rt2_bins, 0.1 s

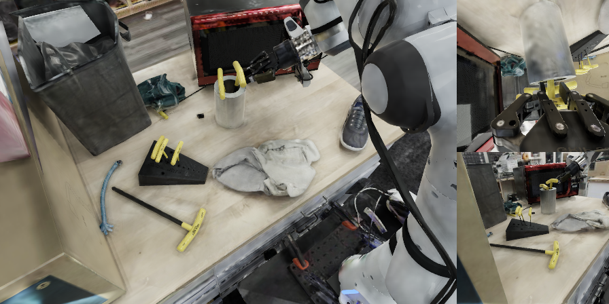R 633 -39 172, 36 79 -49, -86 49 16, 31. Camera 110 383 760, 46 -31 -83, -57 -82 0

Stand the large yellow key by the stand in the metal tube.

0 127 134 140 120 137 125 167
